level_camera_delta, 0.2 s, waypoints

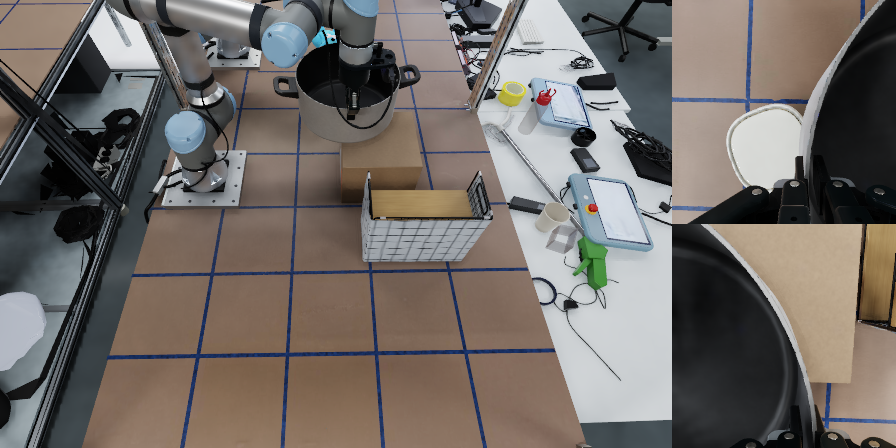R 47 659 741, -1 100 1, 5 1 -100, 9. L 35 659 1034, 23 97 1, 5 0 -100, 9. Camera 985, 1 86 51, 100 -1 0

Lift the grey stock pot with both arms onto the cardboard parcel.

R517497485499500499491 L515495487500500499491
